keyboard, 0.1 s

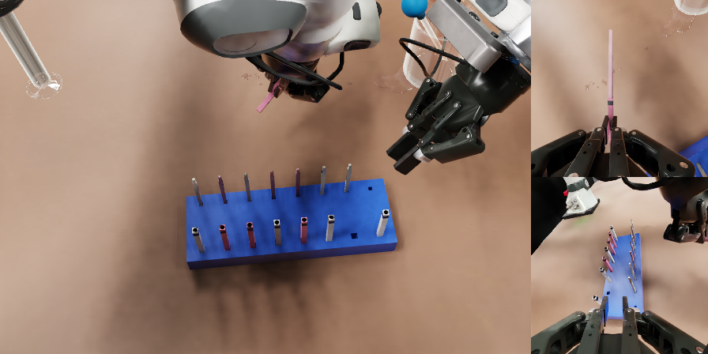R 144 583 384, -67 67 -32, -17 28 94, 22. L -10 605 523, -15 94 32, 76 31 -57, 6. Camera 706, -4 85 52, 100 5 0

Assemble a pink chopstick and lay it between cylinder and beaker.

R> a4 f9 w2 i2 e1 j3 x1 L> a1 f9 w11 k2 q3 l2 x6
